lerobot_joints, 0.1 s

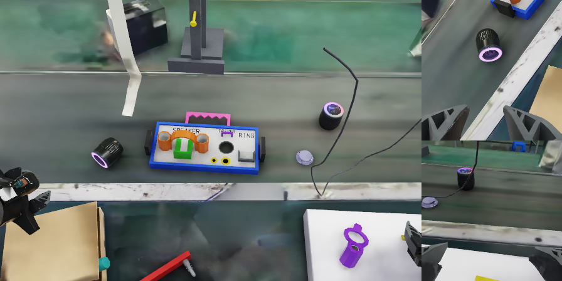R joints -135 -74 150 -131 30 36 38, 301 -446 136, 90 2 -43, 5 -100 4, 79. L joints 138 -29 -147 -132 -13 41 -52, 373 350 168, 67 -16 -73, -66 -57 -49, 31. Camera 0 11 855, 58 -1 -81, 0 -100 1
{"right_j1.pos": -134.9, "right_j2.pos": -73.7, "right_j3.pos": 150.4, "right_j4.pos": -130.9, "right_j5.pos": 30.2, "right_j6.pos": 36.1, "right_j7.pos": 38.3, "right_grip.pos": 100, "left_j1.pos": 138.0, "left_j2.pos": -29.5, "left_j3.pos": -147.0, "left_j4.pos": -131.7, "left_j5.pos": -13.0, "left_j6.pos": 40.9, "left_j7.pos": -51.8, "left_grip.pos": 39}

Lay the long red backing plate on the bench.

{"right_j1.pos": -135.9, "right_j2.pos": -84.2, "right_j3.pos": 148.2, "right_j4.pos": -129.3, "right_j5.pos": 28.2, "right_j6.pos": 26.4, "right_j7.pos": 36.4, "right_grip.pos": 100, "left_j1.pos": 139.7, "left_j2.pos": -14.5, "left_j3.pos": -140.9, "left_j4.pos": -133.4, "left_j5.pos": -8.4, "left_j6.pos": 42.6, "left_j7.pos": -48.6, "left_grip.pos": 38}
